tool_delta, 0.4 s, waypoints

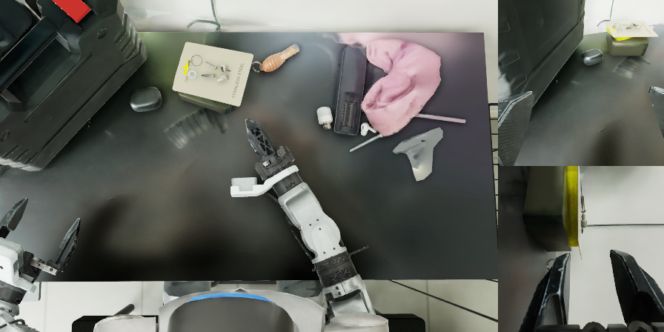R 12 813 169, -53 3 85, 0 -100 3, 29. L -293 728 14, 35 28 90, 94 -4 -35, 82. Camera 881, 1 99 12, 100 -1 0

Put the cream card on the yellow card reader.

R499538475499500500511 L500500500
